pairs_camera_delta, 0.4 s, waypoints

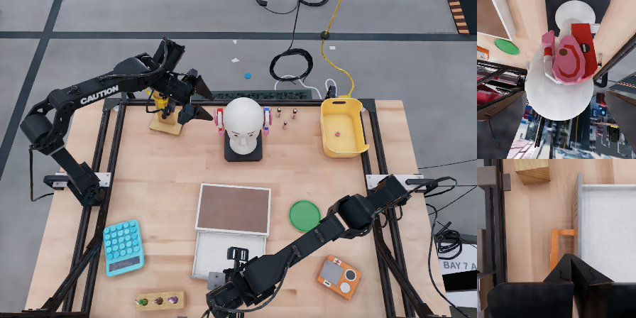R -34 345 898, -37 35 86, 9 -91 41, 0. L -84 -151 951, 78 36 51, -1 -81 59, 78. Camera 1031, -1 -40 -91

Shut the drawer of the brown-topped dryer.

R: position x=+0 y=+3 z=+6 rotation rx=-0.3 ry=-0.2 rz=+0.0 | L: position x=-8 y=+8 z=-9 rotation rx=+1.0 ry=-0.6 rz=+1.7 grip=+1
